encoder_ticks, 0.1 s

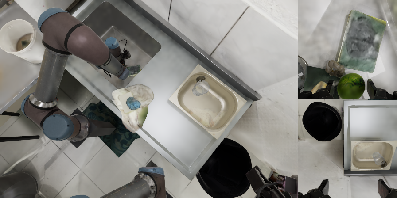R joints 46 -120 91 -80 -71 -40, 374 -345 1410, 45 1 -89, 0 100 1, 88. L joints 95 -36 117 -163 -103 -148, 458 409 646, -13 -22 -97, -40 -88 26, 62. Camera 264 -24 1893, 13 12 -98, 66 -75 0
2570,679,3086,1138,1240,1588,88,3129,1643,3375,198,881,359,62

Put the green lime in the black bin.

2570,679,3086,1138,1240,1588,88,3128,1648,3374,195,881,357,62
